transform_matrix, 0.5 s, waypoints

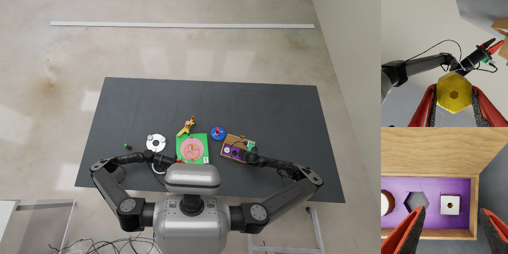R 345 -344 81, 36 -14 -92, -29 -96 3, 59. L 237 45 176, -24 -97 0, 87 -21 -44, 35. Camera 78 5 1225, 37 1 -93, 3 -100 0
right matrix: 0.885 -0.292 0.364 0.345 -0.257 -0.956 -0.142 -0.344 0.389 0.032 -0.921 0.081; gripper: 0.059
left matrix: -0.427 0.872 -0.239 0.237 0.107 -0.214 -0.971 0.045 -0.898 -0.440 -0.002 0.176; gripper: 0.035

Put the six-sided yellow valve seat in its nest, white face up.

right matrix: 0.885 -0.291 0.364 0.344 -0.257 -0.956 -0.141 -0.344 0.389 0.032 -0.921 0.081; gripper: 0.060
left matrix: -0.663 0.745 -0.073 0.263 0.061 -0.044 -0.997 0.065 -0.746 -0.666 -0.016 0.157; gripper: 0.029
